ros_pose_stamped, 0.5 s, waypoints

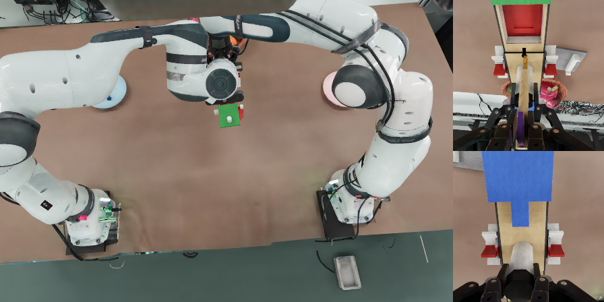R 422 -46 289, -25 -7 -96, 4 -100 6, 31. L 388 -40 354, 70 -4 -72, -3 100 -9, 13. Camera -203 -15 1121, 34 -2 -94, -8 -100 -1
right_pose: {position: {x: 0.4218, y: -0.0465, z: 0.2889}, orientation: {x: 0.991, y: 0.014, z: -0.129, w: 0.034}}
right_gripper: {position: 0.0306}
left_pose: {position: {x: 0.3882, y: -0.0401, z: 0.3544}, orientation: {x: -0.031, y: 0.926, z: -0.036, w: 0.376}}
left_gripper: {position: 0.0126}

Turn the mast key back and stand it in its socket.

right_pose: {position: {x: 0.4233, y: -0.0455, z: 0.2881}, orientation: {x: 0.991, y: 0.014, z: -0.127, w: 0.033}}
right_gripper: {position: 0.0000}
left_pose: {position: {x: 0.3883, y: -0.0414, z: 0.3517}, orientation: {x: -0.034, y: 0.924, z: -0.035, w: 0.379}}
left_gripper: {position: 0.0000}
